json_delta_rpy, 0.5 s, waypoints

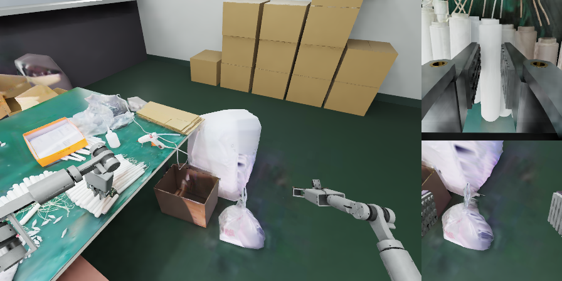R 610 -413 25, 74 4 -67, 3 -100 -2, 81. L 575 472 36, 14 37 -92, -30 -87 -39, 16. Base. Camera 57 1 755, 77 0 -63, 0 -100 0

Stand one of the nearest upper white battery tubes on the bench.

{"right": {"position": {"x": 0.0, "y": -0.1, "z": 0.0}}, "left": {"position": {"x": -5.5, "y": -1.3, "z": 15.5}, "rotation": {"roll": 0.4, "pitch": 0.4, "yaw": -0.2}, "grip": 0.08}}
